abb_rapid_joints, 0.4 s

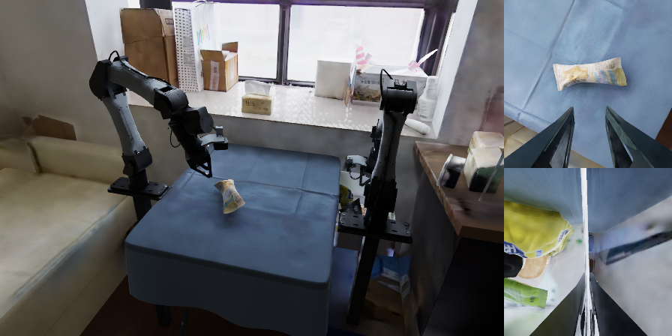R joints -4 116 59 -27 -15 -94, 346 -377 -54, 12 26 -96, 99 1 12, 5. L joints -104 75 58 -55 -16 -39, -20 123 133, 20 -35 -91, -89 -46 -2, 45. Camera -879 -256 671, 84 23 -50, 26 -96 0
T_ROB_R: MoveAbsJ [-3.7,116.3,59.0,-26.8,-15.0,-94.1], vmax, fine, tool0;
T_ROB_R: g_MoveTo 4.5;
T_ROB_L: MoveAbsJ [-103.7,74.6,57.5,-55.1,-16.2,-38.7], vmax, fine, tool0;
T_ROB_L: g_MoveTo 44.8;

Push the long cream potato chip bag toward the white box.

T_ROB_R: g_MoveTo 0.0;
T_ROB_L: MoveAbsJ [-104.0,76.6,51.5,-47.8,-16.7,-41.1], vmax, fine, tool0;
